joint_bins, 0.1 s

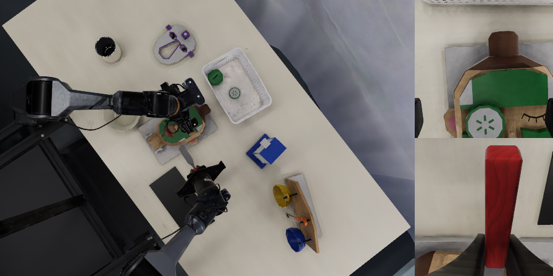R joints 12 102 -55 31 48 83, 289 -158 80, 1 37 -93, -100 6 2, 14. L joints -34 119 -96 6 58 -34, 381 20 124, 27 -4 -96, -13 -99 1, 89. Camera 348 -131 1175, 3 3 -100, 80 -60 0

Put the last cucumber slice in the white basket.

128 128 128 128 128 128 0 127 126 130 128 129 125 229
